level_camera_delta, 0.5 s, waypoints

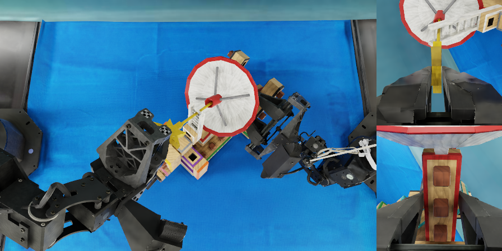R 110 646 255, -70 1 71, 50 -71 50, 31. L -44 471 129, 52 63 58, -45 78 -45, 8. Camera 791, -2 95 30, 100 2 0

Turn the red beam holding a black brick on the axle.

R500500500500500500469 L499501502499499499492
